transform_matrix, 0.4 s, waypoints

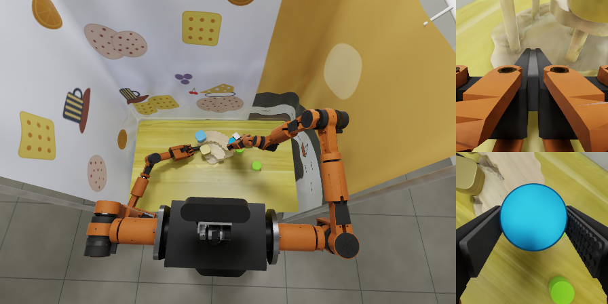R 492 -49 196, 35 28 -89, 63 -78 0, 55. L 518 164 27, 44 -73 -52, -86 -52 -1, 0. Camera -14 -27 1377, 35 0 -93, 4 -100 1
right matrix: 0.694 0.630 0.350 0.492 0.562 -0.777 0.284 -0.049 0.450 0.000 -0.893 0.196; gripper: 0.055
left matrix: 0.261 -0.857 0.444 0.518 -0.449 -0.515 -0.730 0.164 0.855 -0.009 -0.519 0.027; gripper: 0.000

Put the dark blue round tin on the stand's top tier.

right matrix: 0.693 0.633 0.345 0.496 0.566 -0.774 0.283 -0.040 0.447 -0.001 -0.895 0.202; gripper: 0.013
left matrix: 0.267 -0.859 0.438 0.516 -0.456 -0.512 -0.727 0.165 0.849 -0.006 -0.529 0.025
